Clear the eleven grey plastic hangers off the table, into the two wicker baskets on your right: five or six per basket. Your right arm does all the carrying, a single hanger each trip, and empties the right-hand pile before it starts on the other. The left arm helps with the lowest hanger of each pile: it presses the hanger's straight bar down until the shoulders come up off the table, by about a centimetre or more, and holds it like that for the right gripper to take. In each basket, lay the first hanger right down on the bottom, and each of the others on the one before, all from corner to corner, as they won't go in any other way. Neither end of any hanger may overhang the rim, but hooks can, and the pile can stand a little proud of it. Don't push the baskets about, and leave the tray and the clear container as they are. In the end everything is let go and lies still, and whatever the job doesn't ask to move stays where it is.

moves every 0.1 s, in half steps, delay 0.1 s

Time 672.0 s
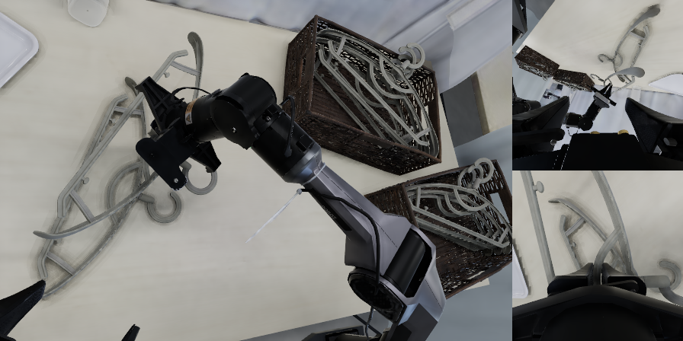C558 R529641313477595520574531440011 L508610245551557564414528544099

R624444601497582519490
R628444591497582521490
R633446582497582521490
R638448573496582523490
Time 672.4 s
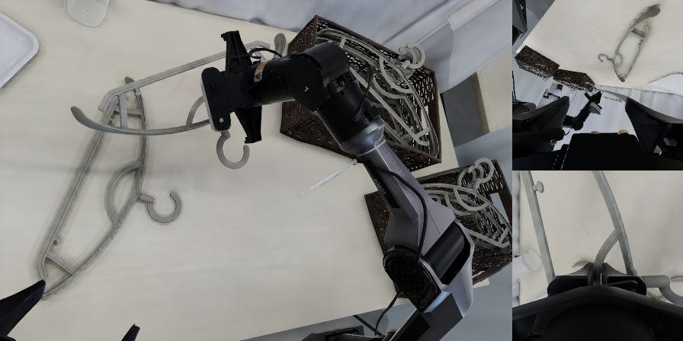C558 R550630330478593530535536414011 L508610245551557564414528544099

R637450566496580526490
R639454555494580527490
R638458547493580529490
R635460535493580532490
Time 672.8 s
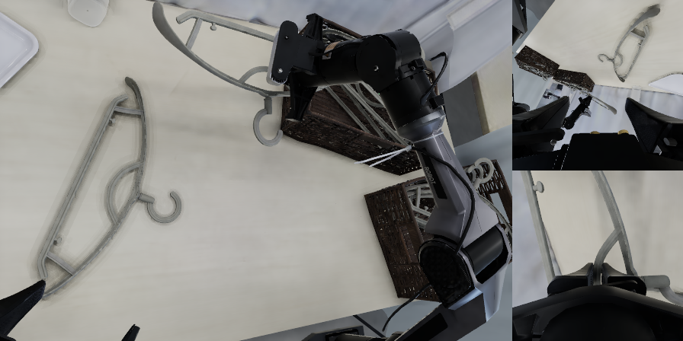C558 R573621341482591538489537408011 L508610245551557564414528544099

R632464527493578532490
R630466517493578534490
R627470512492576536490
R619476505492576539490
